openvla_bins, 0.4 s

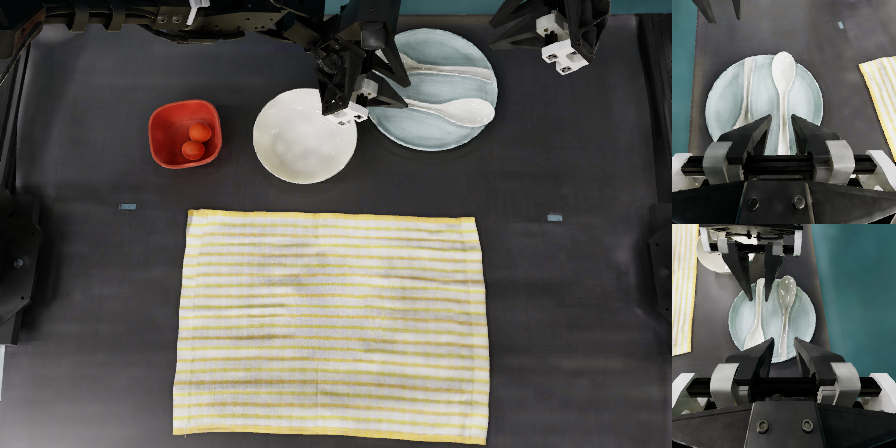R 201 -232 666, -66 16 73, 9 -95 29, 24. L 86 -172 725, 76 29 59, -16 95 -27, 25. Camera 689, 0 -28 -96

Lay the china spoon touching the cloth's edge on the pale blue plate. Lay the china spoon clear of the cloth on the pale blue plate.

128 128 128 128 128 128 105 121 123 114 128 128 128 104
